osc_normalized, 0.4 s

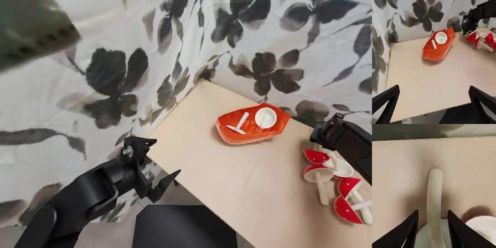R 512 -554 48, 12 -27 -96, -59 -79 15, 40. L 355 71 288, 58 -70 -42, -77 -64 0, 99. Base. Camera 219 24 688, 50 -1 -86, 1 -100 2

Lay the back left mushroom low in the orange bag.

[0.010, -0.025, -0.058, -0.002, -0.003, 0.002, 0.16, 0.000, 0.000, 0.000, 0.000, 0.000, 0.000, -0.98, 0.000, 0.000, 0.000]
